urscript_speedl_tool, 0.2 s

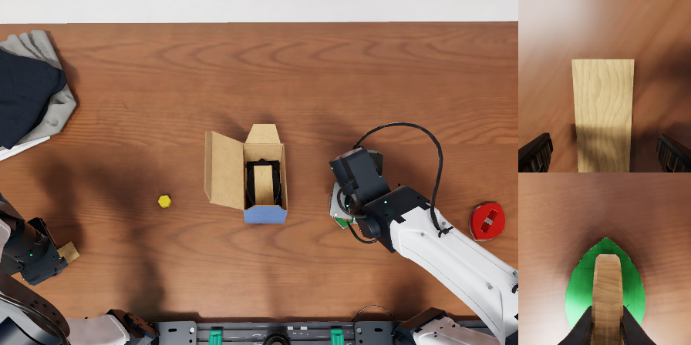R 191 733 214, 7 91 41, 99 -1 -15, 16. L -422 765 92, -14 99 -10, -59 0 81, 64. Camera 795, 0 94 34, 100 0 0

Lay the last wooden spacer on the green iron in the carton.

speedl(in_tool([0.000, 0.000, 0.000, 0.00, 0.00, 0.00]), a=5) # right
rq_move(255) # right
speedl(in_tool([-0.003, -0.001, 0.029, 0.00, 0.00, 0.00]), a=5) # left
rq_move(84) # left
